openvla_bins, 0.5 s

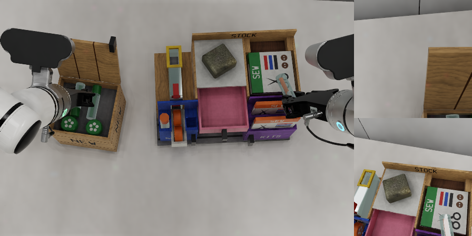R 189 -30 748, -23 -15 96, 95 -25 19, 16. L -183 -45 853, 6 -15 99, 99 14 -4, 15. Camera 905, 0 -28 -96

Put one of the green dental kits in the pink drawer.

128 128 128 128 128 128 0 157 129 85 139 143 161 0
